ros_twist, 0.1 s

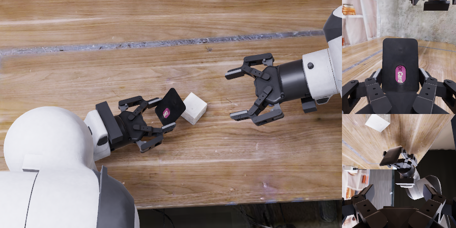R 488 -112 243, 0 89 -45, -100 0 0, 85. L 506 31 112, 38 -91 -19, -92 -40 4, 61. Camera 157 35 1006, 36 -2 -93, -6 -100 0

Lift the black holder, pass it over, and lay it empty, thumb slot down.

right_twist: {linear: {x: 0.060, y: 0.109, z: -0.020}, angular: {x: 0.63, y: -0.02, z: 0.01}}
right_gripper: {position: 0.085}
left_twist: {linear: {x: 0.013, y: 0.031, z: 0.114}, angular: {x: -0.29, y: -0.12, z: -0.56}}
left_gripper: {position: 0.050}
